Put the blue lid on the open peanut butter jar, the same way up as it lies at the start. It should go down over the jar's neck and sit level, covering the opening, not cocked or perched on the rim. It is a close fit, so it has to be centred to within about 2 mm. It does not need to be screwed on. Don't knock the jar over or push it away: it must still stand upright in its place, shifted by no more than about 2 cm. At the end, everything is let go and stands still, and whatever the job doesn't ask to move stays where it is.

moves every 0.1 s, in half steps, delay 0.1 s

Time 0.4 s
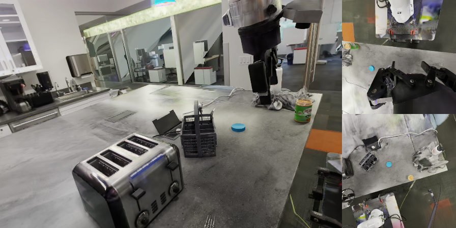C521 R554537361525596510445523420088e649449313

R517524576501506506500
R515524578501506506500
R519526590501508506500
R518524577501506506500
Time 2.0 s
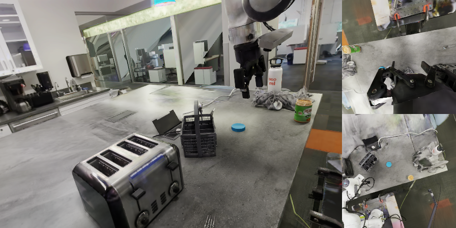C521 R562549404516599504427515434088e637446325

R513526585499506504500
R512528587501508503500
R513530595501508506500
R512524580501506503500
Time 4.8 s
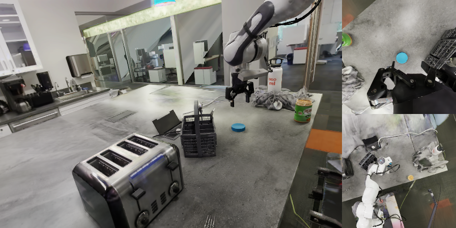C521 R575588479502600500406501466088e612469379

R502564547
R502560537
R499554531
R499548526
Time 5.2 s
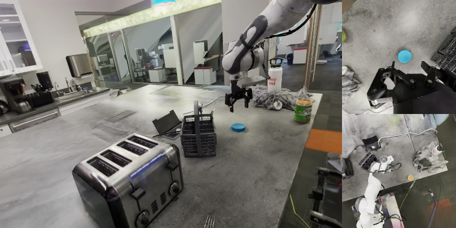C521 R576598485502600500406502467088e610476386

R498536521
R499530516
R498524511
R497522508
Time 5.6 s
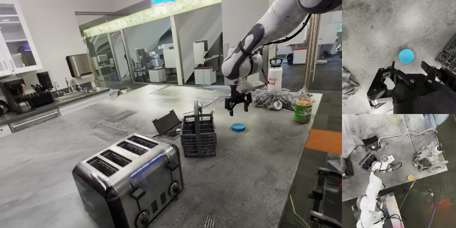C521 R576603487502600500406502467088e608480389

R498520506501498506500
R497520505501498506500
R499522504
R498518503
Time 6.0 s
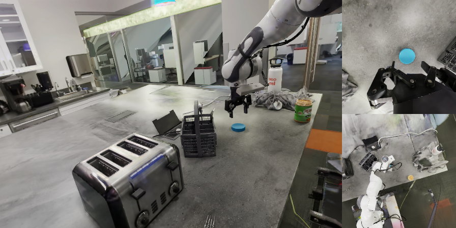C521 R576606488502600500406502467088e608482390

R498512503
R498506503
hold
hold
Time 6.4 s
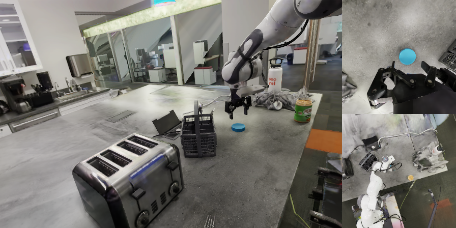C521 R576608488502600500406502467088e608483390

hold
hold
hold
hold
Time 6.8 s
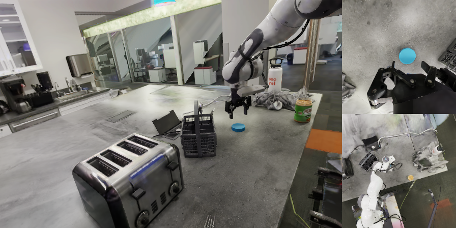C521 R576608489500600500406500466088e608483391

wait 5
R498518492
R496536485
R496552485
R497556486
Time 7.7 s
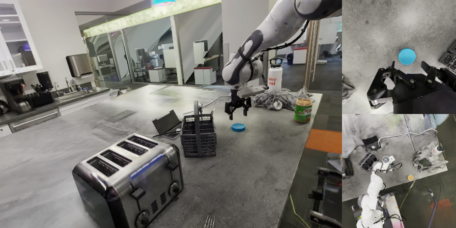C521 R575611488500600500406500465088e608484391

R498548492
R499538494
R499528497
R498520499
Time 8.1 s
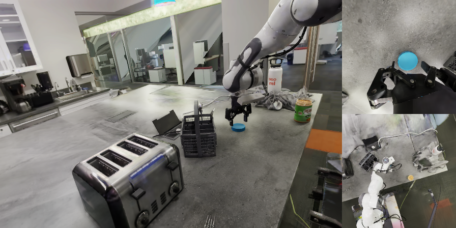C521 R575618487500600500406500465088e607487393

R497518501
R497516501
R496518502
R498516503
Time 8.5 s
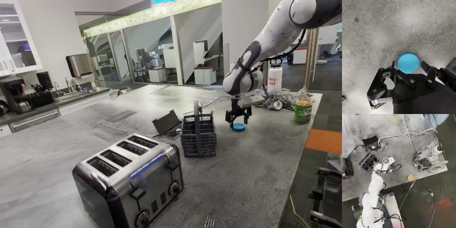C521 R575621486500600500406500465088e607489394

R498510503
R497506505
R497502505
R497500505
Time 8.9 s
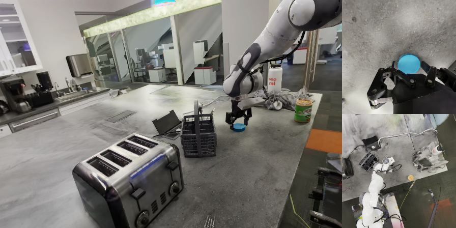C521 R576623486500600500406500465088e607490394

R497498505
R497498505
R498500503
hold
hold
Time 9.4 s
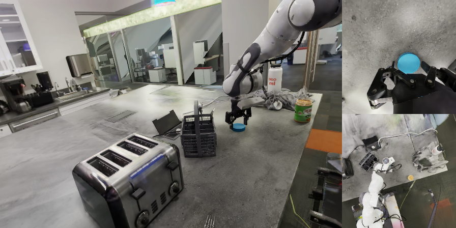C521 R575623487500600501406500465088e607490394

hold
hold
hold
hold
R501498498498500499460
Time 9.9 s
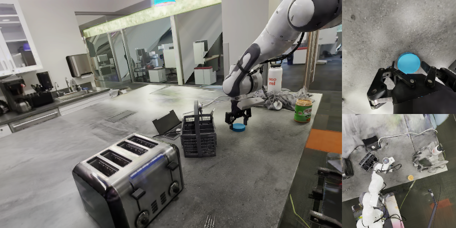C521 R575623487500600500406500465088e606490394

R501498498498500499460
R501498498498500499460
R501498498498500499460
R502500497498500499460
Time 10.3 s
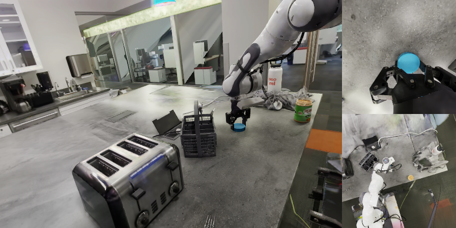C521 R575623487500600500406500465072e606490394

R501500498498500499460
R501500498500500500460
hold
hold
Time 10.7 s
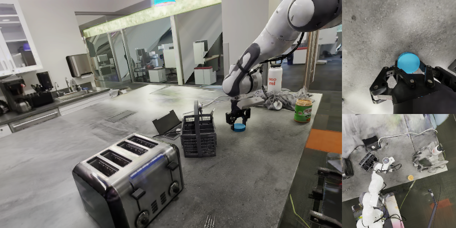C521 R575623487500600500406500465072e607490394

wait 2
R503484499
R507468500
R522444500
R539420499
R570402496
R598392491
R611402485
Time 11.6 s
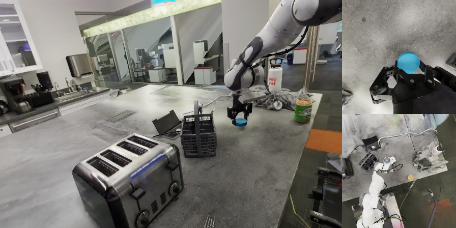C521 R578617489499600501406499467072e609487393

R612416481497494498490
R602432477497494498490
R595444477498494499490
R594450478499494497490
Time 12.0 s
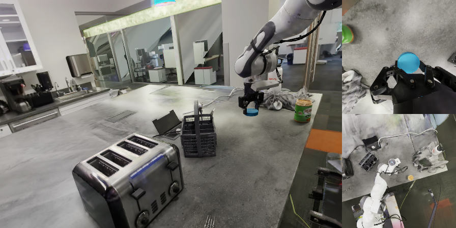C521 R595604491499600500405499468072e617478390

R591452479499494497490
R595452480498494499490
R597452481498494499490
R596454482498494499490
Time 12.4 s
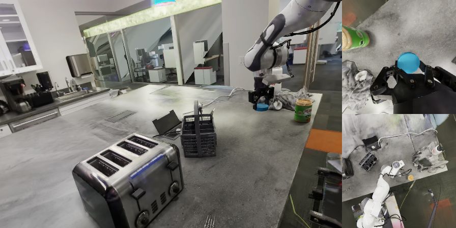C521 R608598491500600500405500468072e622474388

R596456482500494500490
R595458484500492500490
R592462485500494500490
R592464485500494500490
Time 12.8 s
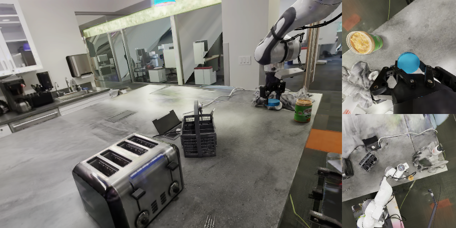C521 R623594491500600500405500468072e627471386

R592464485
R589466485500494500490
R591468486499494502490
R588470487499494502490
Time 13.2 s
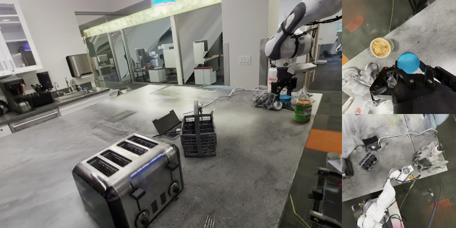C521 R635591492501600500405501468072e631470385

R580472488
R556476492
R544478496
R534482496
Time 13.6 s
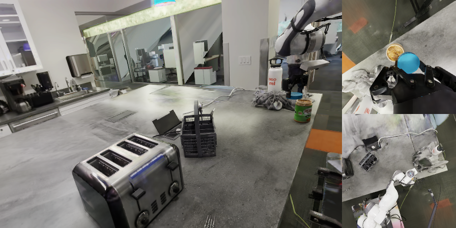C521 R649588491501600499405501468072e635469385

R530484498
R530484498
R527486499
R520486499
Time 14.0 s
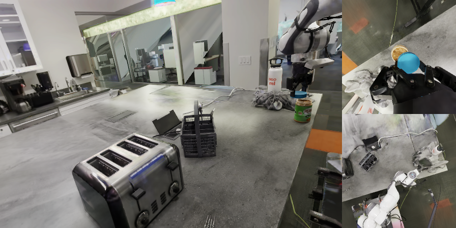C521 R654587491501600499405501467072e637469385

R516490498
R514494500
R516496501
R519498501
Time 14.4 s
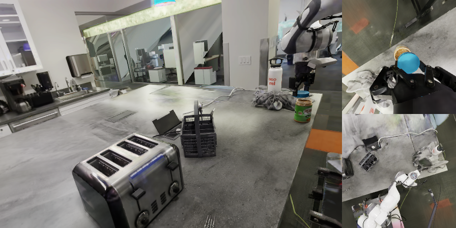C521 R657587490501600499406500467072e638469385

R513498502
R509498501
R503498502
R501498503
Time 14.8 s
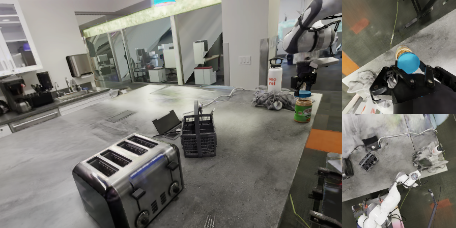C521 R659587490501600499405500467072e638469385

R501498503
R501498503
R502498504
R503498502
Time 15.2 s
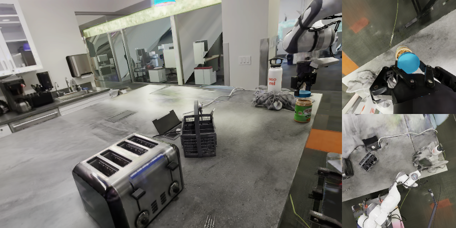C521 R659587490500600499406500466072e638469385

hold
hold
hold
hold
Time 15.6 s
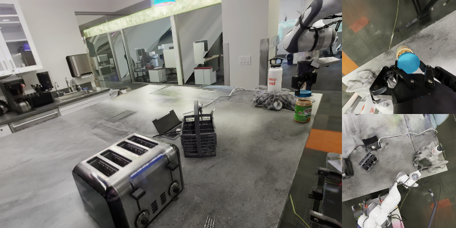C521 R659587490500600500406499465072e638469385

hold
hold
hold
hold
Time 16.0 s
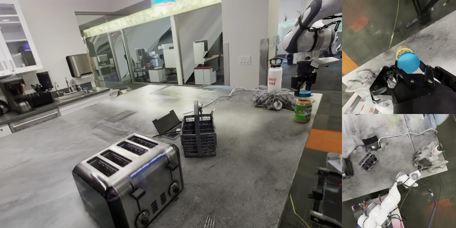C521 R659587491500600499406500465072e638469385

hold
R505500496
R509500494
R510502492
R509506489
R511510488
R508512488
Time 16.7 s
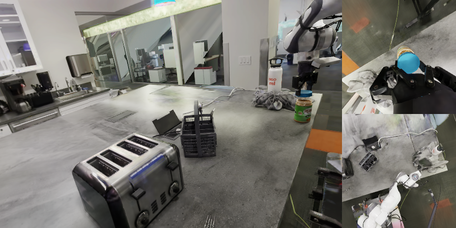C521 R660587490500600499406500466072e638470385

R505516489
R504518491
R502518494
R502520494
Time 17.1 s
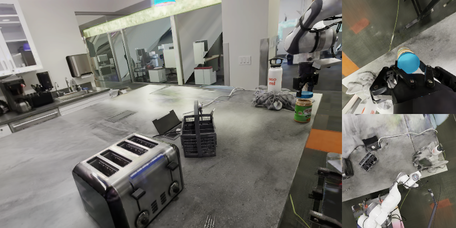C521 R661589489500600498406500466072e638470385

R502522497
R503518499
R503520499
R503522499
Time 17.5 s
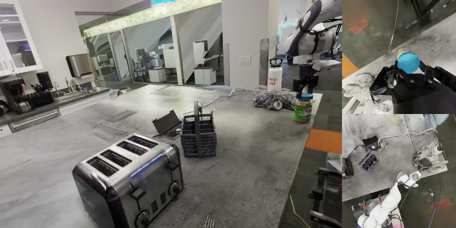C521 R661591489500600497406499466072e638471386

R502520501
R502520501
R503522499
R502520501
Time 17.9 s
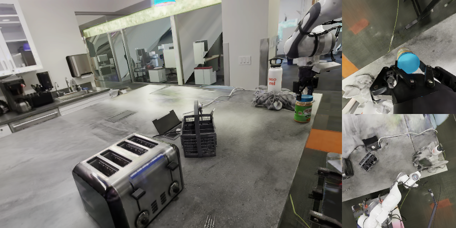C521 R661593489500600497406499466072e638472387

R502520501
R502520501506498502490
R502516501506498502490
R502512501506500502490
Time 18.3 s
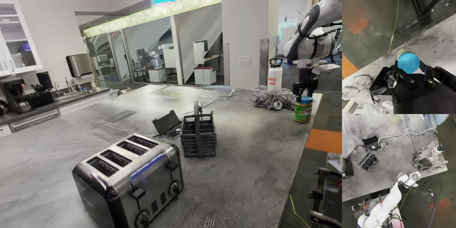C521 R661595489500600497406499466072e638473388

R502506501
R502504501
hold
hold
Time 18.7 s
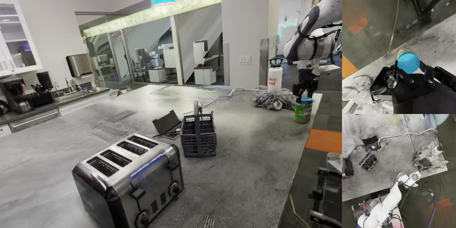C521 R661596489500600497406499466072e638473388

hold
hold
R499500494
R497500493
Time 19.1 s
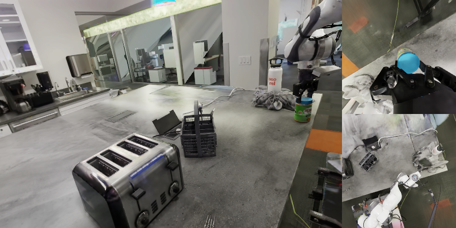C521 R661597490500600500406499466072e639473388

R497500493
R498500496
hold
hold
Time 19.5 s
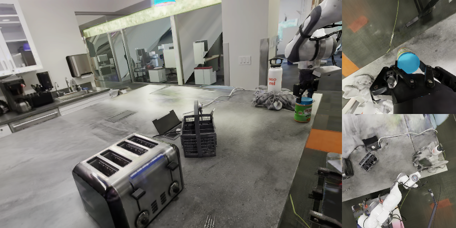C521 R661597489499600500406500466072e639472388

hold
R500500500498498499516
R502500504498498499516
R502500504498500499516
R502500504498500499510
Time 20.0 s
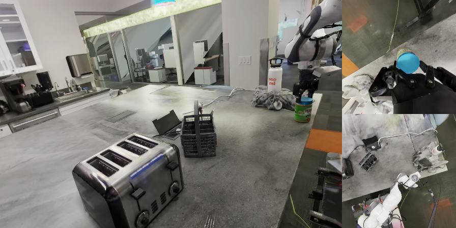C521 R661597489499600500406499465082e639472388

R504486505
R506476506
R506454506
R506432506
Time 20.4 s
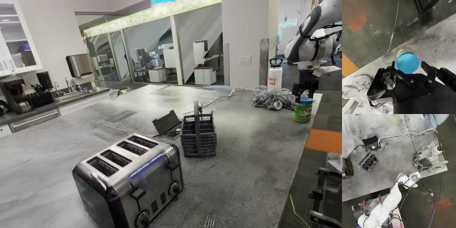C521 R661597489499600500406499465088e639472387

R505406503
R506388502
R509388501
R510398499
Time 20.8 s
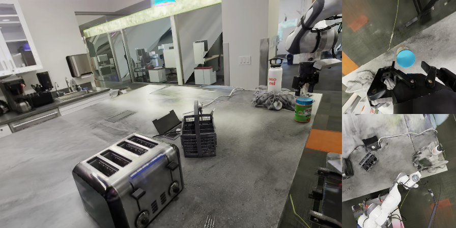C521 R660586490498600501406499465088e639469384

R510430499
R512460501496502495500
R512482501496504495500
R511492502496504495500
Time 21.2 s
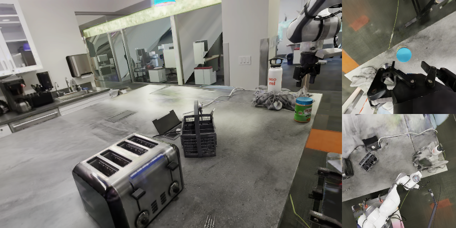C521 R660576489498600501407498464088e639465380

R511494502496504495500
R511494502496504495500
R509494504498504496500
R504494508
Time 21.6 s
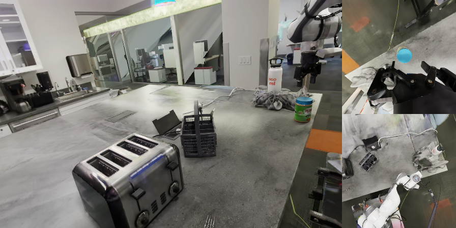C521 R661576489499600500407499464088e639465380

R502496508
R498500506
R498504506
R501506503
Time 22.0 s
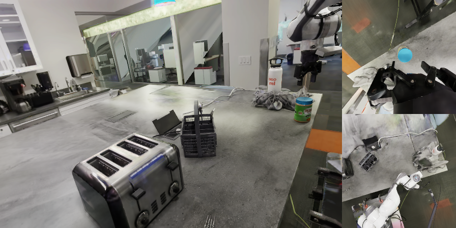C521 R662575489500600500406500466088e639465380

R502506501
hold
hold
hold
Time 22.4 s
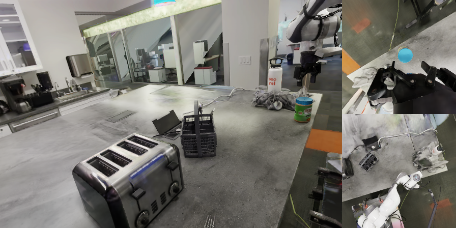C521 R662576490500600500406500466088e639466380

hold
hold
hold
hold
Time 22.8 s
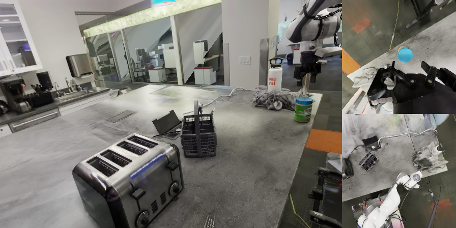C521 R662576490500600500406500466088e639466380

hold
hold
hold
hold
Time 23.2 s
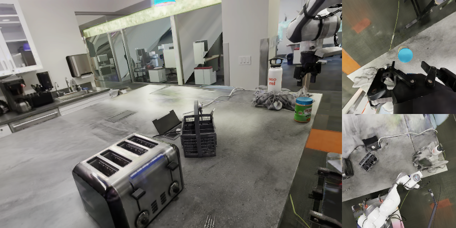C521 R662576490500600500406500466088e639466380

hold
hold
hold
hold
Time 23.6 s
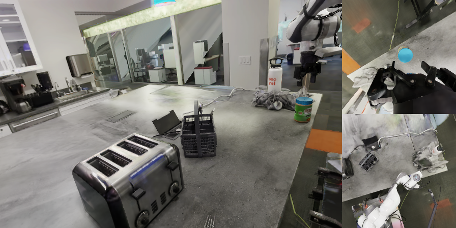C521 R662576490500600500406500466088e639466380

done
